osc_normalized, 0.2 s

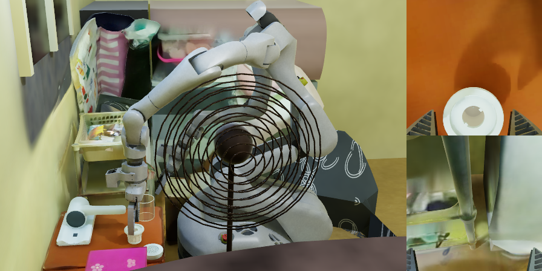R 437 -218 -297, 51 2 -86, 0 -100 -2, 119. L 490 416 -135, 6 -1 -100, -11 -99 0, 78. Base. Camera 313 1910 742, -4 -94 -34, -100 4 0

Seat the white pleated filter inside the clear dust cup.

[0.000, 0.000, 0.000, 0.000, 0.000, 0.000, -0.99, 0.008, -0.003, -0.050, 0.000, 0.000, 0.000, -0.32, 0.000, 0.000, 0.000]
